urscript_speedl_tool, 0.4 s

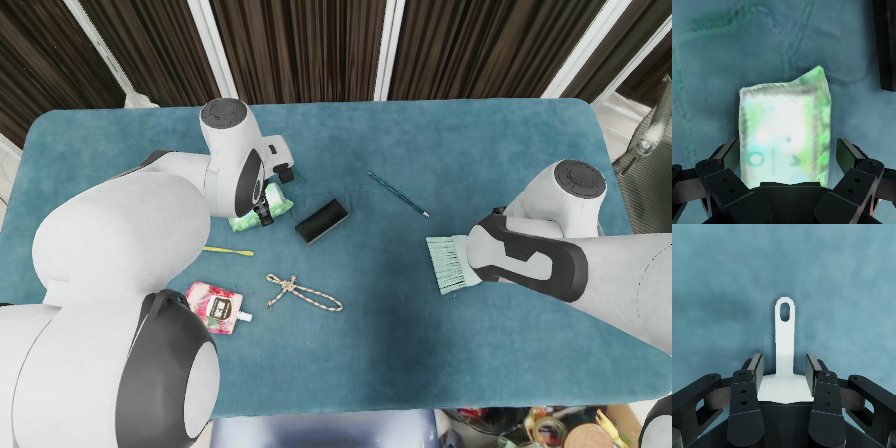R 338 847 269, 0 100 0, 17 0 -99, 38. L -166 860 381, 0 100 -2, 41 -1 -91, 85. Camera 878, 0 93 36, 100 0 0

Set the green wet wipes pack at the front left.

speedl(in_tool([-0.002, 0.002, 0.013, 0.00, 0.00, 0.00]), a=5) # right
rq_move(141) # right
speedl(in_tool([-0.002, 0.003, 0.012, 0.00, 0.00, 0.00]), a=5) # left
rq_move(0) # left
